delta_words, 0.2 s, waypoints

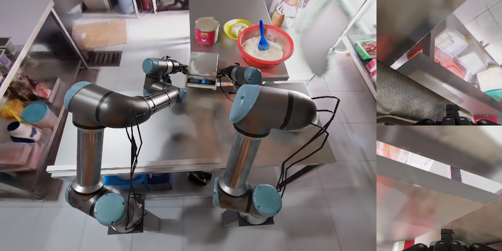R 171 896 848, -35 62 70, -89 0 -45, 0. L -32 897 880, 52 62 58, -74 -1 67, 0. Camera 1056, -2 88 48, 100 2 0

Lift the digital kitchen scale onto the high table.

R left 1 away 18 tipleft 1 L right 8 up 1 away 19 cw 1 open 1
